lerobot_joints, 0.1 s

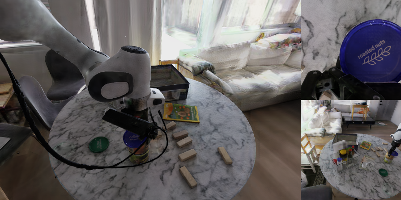R joints -17 20 -8 -120 5 141 -36, 532 -241 101, -1 0 -100, -13 99 0, 85. Camera 224 -507 569, 67 46 -58, 58 -82 1
{"j1.pos": -16.5, "j2.pos": 19.9, "j3.pos": -7.9, "j4.pos": -119.8, "j5.pos": 4.8, "j6.pos": 140.8, "j7.pos": -35.9, "grip.pos": 96}

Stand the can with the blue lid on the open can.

{"j1.pos": -16.9, "j2.pos": 20.1, "j3.pos": -7.8, "j4.pos": -119.6, "j5.pos": 5.3, "j6.pos": 141.0, "j7.pos": -36.4, "grip.pos": 52}
